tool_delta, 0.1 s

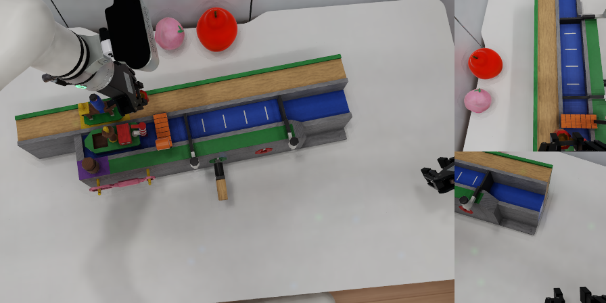R 346 760 168, -18 94 30, 85 0 52, 28. L -145 720 284, 22 96 15, 26 9 -96, 23. Camera 932, 0 97 25, 100 0 0

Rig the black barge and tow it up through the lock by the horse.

R500500500500500500499 L502491521499501505477
